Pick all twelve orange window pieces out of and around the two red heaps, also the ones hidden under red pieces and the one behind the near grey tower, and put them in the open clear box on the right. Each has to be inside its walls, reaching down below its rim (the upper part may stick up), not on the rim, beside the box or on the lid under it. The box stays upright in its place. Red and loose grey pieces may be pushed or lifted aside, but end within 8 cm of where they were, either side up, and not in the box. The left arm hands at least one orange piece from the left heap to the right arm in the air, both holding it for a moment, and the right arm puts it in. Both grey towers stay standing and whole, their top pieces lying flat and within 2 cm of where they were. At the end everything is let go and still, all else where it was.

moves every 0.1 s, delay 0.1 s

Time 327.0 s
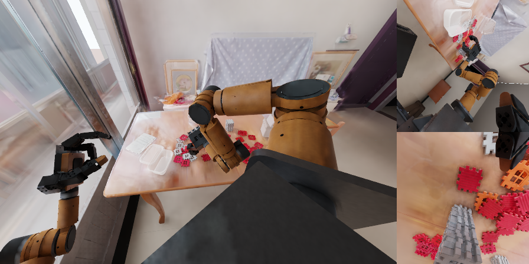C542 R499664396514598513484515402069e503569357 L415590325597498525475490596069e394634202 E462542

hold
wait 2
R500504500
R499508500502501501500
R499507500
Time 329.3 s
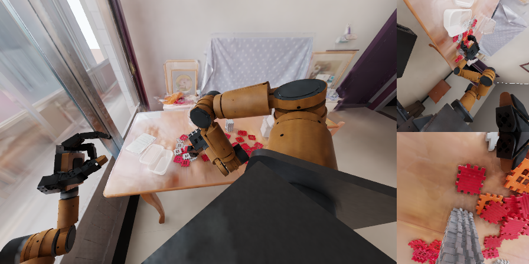C542 R498666396513598514483516403056e504573358 L415590325597498525475490596069e394634202 E462542

R499493503499498499500
R498498505499496498500
R498499508499495497500
R498500509499495496500
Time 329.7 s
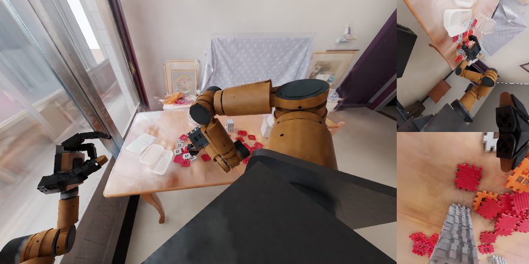C542 R497665398515598513489515402056e504570360 L415590325597498525475490596069e394634202 E462542

R498499508499496497500e503493511
R498499507499496497500e504493512
R499500508499496497500
R499500507499496497500
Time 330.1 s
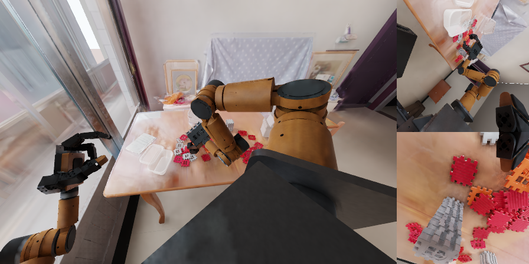C542 R497665401519597513496514401056e505566363 L415590325597498525475490596069e394634202 E462542

R499499506500496498500
R498499505500497498500
R499500505499497498500
R499499504499497499500
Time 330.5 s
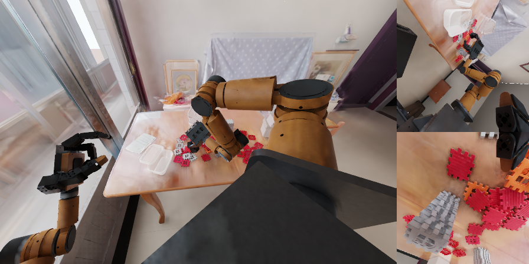C542 R496665403522597513502512401056e505564365 L415590325597498525475490596069e394634202 E462542

R500501503
R499503501
R500503500
R500501500500500500514
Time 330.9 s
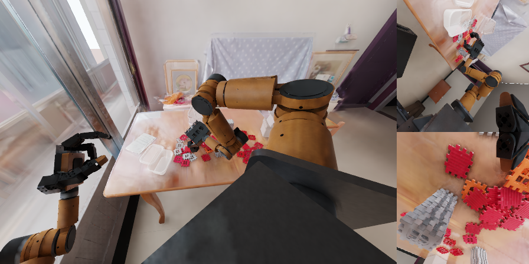C542 R496665404522597513503512401056e506563365 L415590325597498525475490596069e394634202 E462542

R500500500500500500514
hold
hold
hold
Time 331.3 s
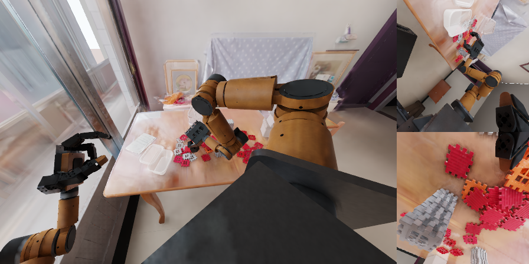C542 R496665404522597513503512401069e505564364 L415590325597498525475490596069e394634202 E462542

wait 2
R502498497506500498500
R504495493511500495500
R503497493506500497500
R500498497e502501506
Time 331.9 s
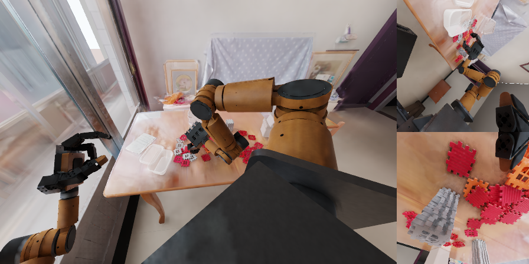C542 R497664402526594522504522402069e504567362 L415590325597498525475490596069e394634202 E462542

Re503499508
hold
hold
hold
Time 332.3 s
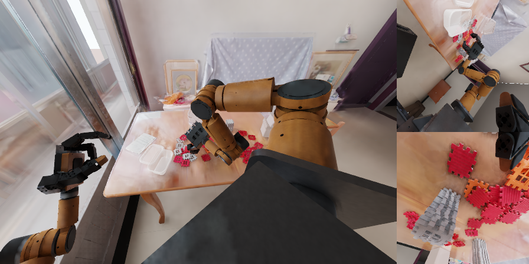C542 R497663402526594522504522402069e505566363 L415590325597498525475490596069e394634202 E462542

R499504502497500499500
R497508503495500498500
R498506503497500499500
R500504501
R500504500
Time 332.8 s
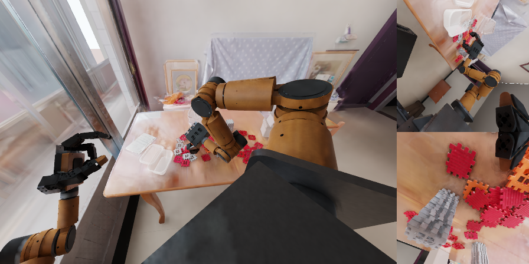C542 R497666403528595517504517402069e505565364 L415590325597498525475490596069e394634202 E462542

R500503500
R500502500500500500494
R500501500500500500494
R500501500
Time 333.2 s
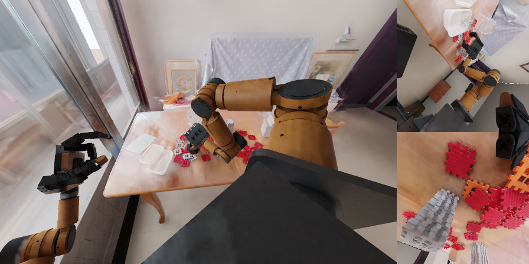C542 R497667403528594518504517402062e505566364 L415590325597498525475490596069e394634202 E462542

R500502500
R500501500500500500488
R500501500500500500488
hold
